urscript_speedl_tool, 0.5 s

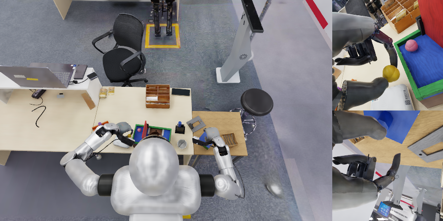R 290 1291 515, 1 99 16, -13 -15 98, 37, tips 47 120 108, 42 167 117, 15 109 55, -1 115 59, -24 114 57. L -256 1255 492, 1 99 -10, -70 -7 -71, 26, tips 41 -121 89, 44 -145 128, 17 -105 64, 1 -110 63, -23 -110 63. Camera 1402, 0 88 48, 100 0 0

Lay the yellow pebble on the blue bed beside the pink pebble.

speedl(in_tool([0.000, 0.000, 0.000, 0.00, 0.00, 0.00]), a=5) # right
rq_move(145) # right
set_thumb([0.000, 0.000, 0.000]) # right
set_index([0.000, 0.000, 0.000]) # right
set_middle([0.000, 0.000, 0.000]) # right
set_ring([0.000, 0.000, 0.000]) # right
set_little([0.000, 0.000, 0.000]) # right
speedl(in_tool([0.017, -0.025, 0.005, 0.00, 0.00, 0.05]), a=5) # left
rq_move(255) # left
set_thumb([0.000, 0.000, 0.000]) # left
set_index([0.000, 0.000, 0.000]) # left
set_middle([0.000, 0.000, 0.000]) # left
set_ring([0.000, 0.000, 0.000]) # left
set_little([0.000, 0.000, 0.000]) # left
